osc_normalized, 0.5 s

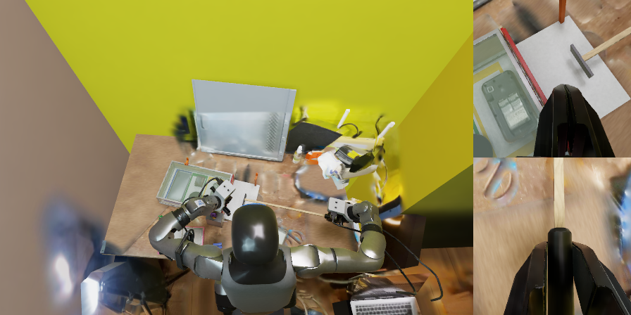R 194 -300 90, 15 52 -84, 95 -30 -1, 18. L 279 79 108, 45 -49 -75, -74 -67 -1, 0. Camera -143 41 1156, 50 1 -87, -3 -100 -2

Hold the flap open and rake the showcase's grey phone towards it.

[0.003, 0.001, 0.001, 0.000, 0.000, 0.000, 1.00, 0.037, -0.034, -0.027, -0.008, 0.025, 0.033, 1.00]
